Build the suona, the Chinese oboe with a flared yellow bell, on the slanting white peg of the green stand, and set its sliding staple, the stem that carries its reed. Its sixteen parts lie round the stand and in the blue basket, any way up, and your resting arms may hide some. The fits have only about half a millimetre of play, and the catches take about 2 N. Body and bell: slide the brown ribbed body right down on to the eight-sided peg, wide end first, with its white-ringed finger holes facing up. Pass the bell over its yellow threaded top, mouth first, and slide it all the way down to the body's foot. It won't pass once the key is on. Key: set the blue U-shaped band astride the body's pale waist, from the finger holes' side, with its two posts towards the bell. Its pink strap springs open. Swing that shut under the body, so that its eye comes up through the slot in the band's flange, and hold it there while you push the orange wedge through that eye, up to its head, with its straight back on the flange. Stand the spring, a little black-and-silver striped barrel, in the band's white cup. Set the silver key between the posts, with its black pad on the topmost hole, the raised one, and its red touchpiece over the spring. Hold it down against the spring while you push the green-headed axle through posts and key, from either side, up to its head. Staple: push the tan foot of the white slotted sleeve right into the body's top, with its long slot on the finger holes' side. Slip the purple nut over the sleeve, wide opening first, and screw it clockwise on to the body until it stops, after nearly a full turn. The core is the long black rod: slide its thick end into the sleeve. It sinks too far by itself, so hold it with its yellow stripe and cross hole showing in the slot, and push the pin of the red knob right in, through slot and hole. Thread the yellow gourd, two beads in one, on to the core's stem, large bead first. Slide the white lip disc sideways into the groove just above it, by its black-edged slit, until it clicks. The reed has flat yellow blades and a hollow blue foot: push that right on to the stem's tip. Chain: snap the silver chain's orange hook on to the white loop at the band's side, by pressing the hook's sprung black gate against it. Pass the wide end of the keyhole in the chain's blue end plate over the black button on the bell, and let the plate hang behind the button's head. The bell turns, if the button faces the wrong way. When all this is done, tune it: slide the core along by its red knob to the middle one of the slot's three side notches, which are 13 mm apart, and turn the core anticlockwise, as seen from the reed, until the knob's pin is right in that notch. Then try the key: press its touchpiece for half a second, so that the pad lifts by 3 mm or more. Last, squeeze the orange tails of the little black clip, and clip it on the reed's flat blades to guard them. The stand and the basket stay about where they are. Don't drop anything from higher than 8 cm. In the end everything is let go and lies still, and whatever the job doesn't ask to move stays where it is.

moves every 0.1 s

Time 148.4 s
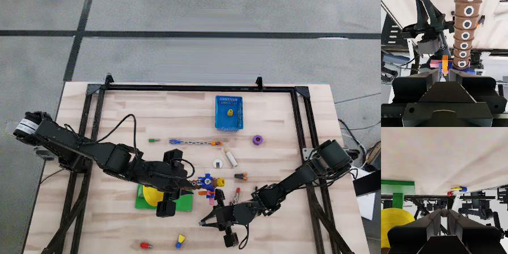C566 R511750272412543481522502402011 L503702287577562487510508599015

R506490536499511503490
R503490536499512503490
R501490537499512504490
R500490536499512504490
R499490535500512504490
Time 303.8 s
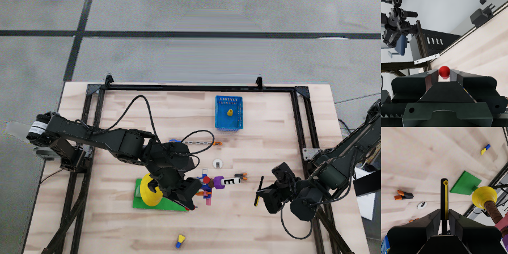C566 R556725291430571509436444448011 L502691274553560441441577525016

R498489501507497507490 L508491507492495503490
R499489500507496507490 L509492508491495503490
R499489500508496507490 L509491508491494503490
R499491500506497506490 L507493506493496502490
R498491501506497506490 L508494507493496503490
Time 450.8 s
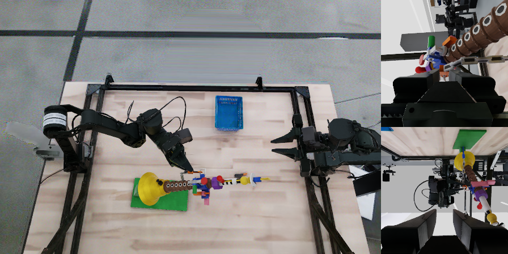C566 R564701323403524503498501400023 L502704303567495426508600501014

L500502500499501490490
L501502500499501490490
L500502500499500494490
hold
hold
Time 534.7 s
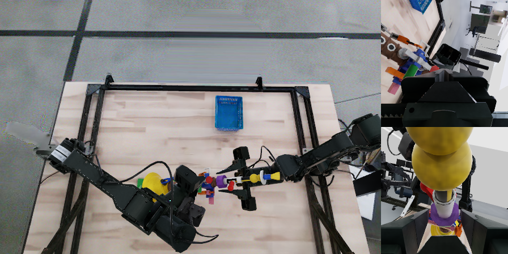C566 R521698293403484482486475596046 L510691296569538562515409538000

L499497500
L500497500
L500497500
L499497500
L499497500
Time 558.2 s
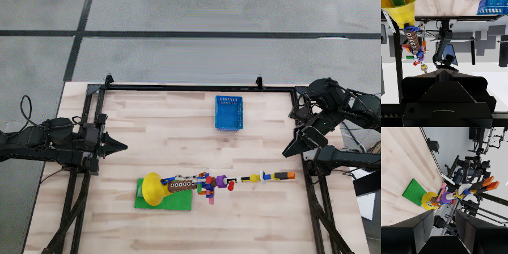C566 R568685308428544447479413456030 L452701321597523498502500600000

R498510507518501508500
R497510508518502508500
R497510508518502508500
R498510507517502508500
R498510507517502508500
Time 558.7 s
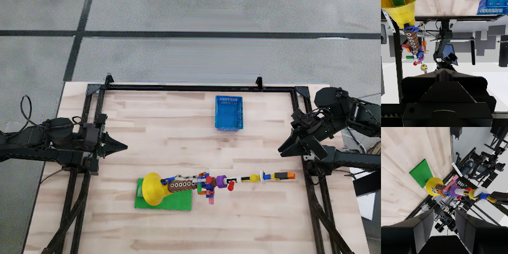C566 R567690312420548464490430429030 L452701321597523498502500600000

R498510508518502509500
R497509508518502509500
R497509508517502508500
R498509508517502508500
R498510508518502508500
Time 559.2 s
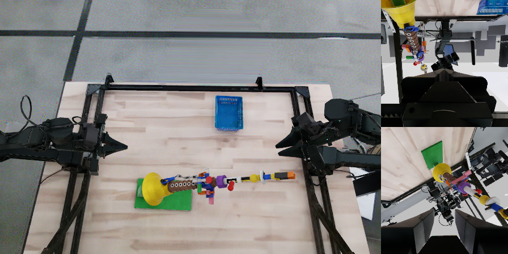C566 R566694316411542480498454411030 L452701321597523498502500600000

R498509507518502509500
R497509507517502509500
R498509507517502508500
R498508508516502507500
R498507506514502506500
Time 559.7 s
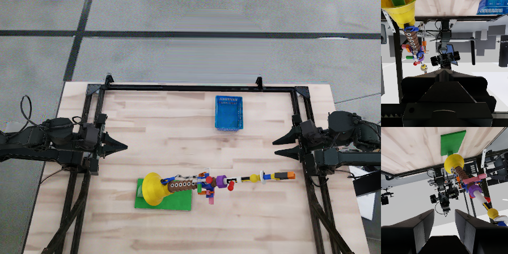C566 R565698320406533494500482402030 L452701321597523498502500600000

R499506505511501506500
R500504503506501503500
R499503502505501502500
R499502502506500503500
R499504504507501504500
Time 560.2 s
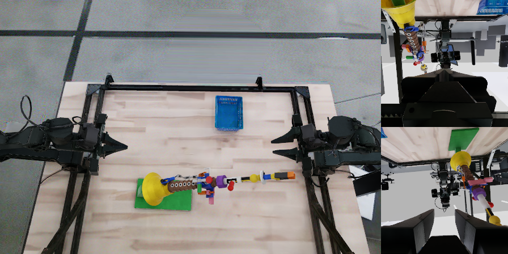C566 R564700322404528499499493400030 L452701321597523498502500600000

R500504503508501504500
R499503502507501503500
R500501502504501502500
hold
hold
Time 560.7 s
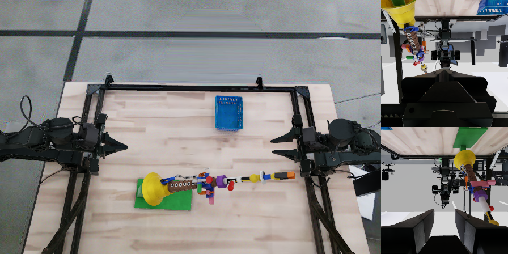C566 R564701323403523502498502400030 L452701321597523498502500600000

hold
hold
hold
hold
hold
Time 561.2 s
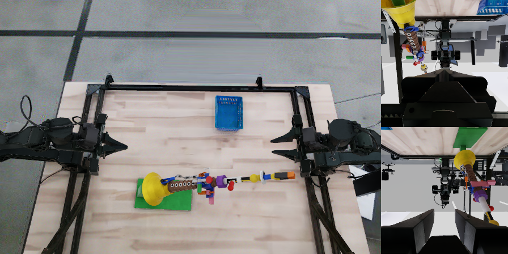C566 R564701323403523502498502400030 L452701321597523498502500600000

hold
hold
hold
hold
hold
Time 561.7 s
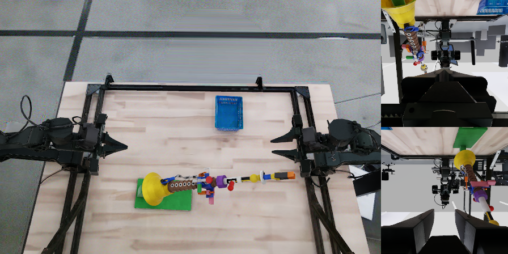C566 R564701323403523502498502400030 L452701321597523498502500600000

hold
hold
hold
hold
hold
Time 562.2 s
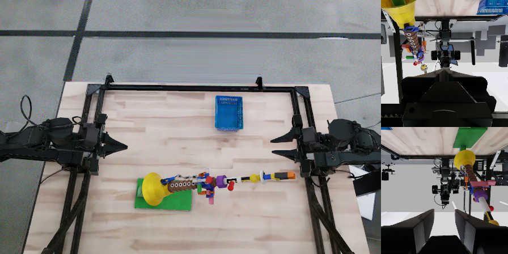C566 R564701323403523502498502400030 L452701321597523498502500600000

done
